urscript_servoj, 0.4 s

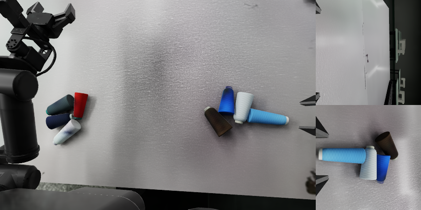R joints 39 -55 -32 -81 -9 -27 84, 209 -500 109, 7 59 -81, 99 -13 0, 60. L joints -2 11 -2 -116 10 39 -3, 560 214 203, 95 -16 -28, -16 -99 0, 107. Camera 150 -199 698, 16 17 -97, 1 -98 -17
servoj([0.6885, -0.9552, -0.5516, -1.4090, -0.1582, -0.4773, 1.4739]) # right
rq_move(112) # right
servoj([-0.0377, 0.1954, -0.0315, -2.0218, 0.1782, 0.6749, -0.0523]) # left
rq_move(0) # left

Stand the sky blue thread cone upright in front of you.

servoj([0.6898, -0.9667, -0.5266, -1.4002, -0.1633, -0.4878, 1.4497]) # right
rq_move(114) # right
